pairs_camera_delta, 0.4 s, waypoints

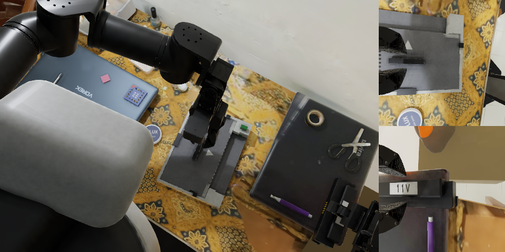R 390 221 861, 11 12 99, -88 -44 16, 45. L 28 47 941, -14 60 79, -92 -38 13, 24. Camera 977, 0 -32 -95

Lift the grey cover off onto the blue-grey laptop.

R: position x=+0 y=+0 z=+0 rotation rx=+0.1 ry=+0.0 rz=+0.0 grip=+1 | L: position x=+0 y=+9 z=+20 rotation rx=-0.3 ry=+0.1 rz=+0.2 grip=+1
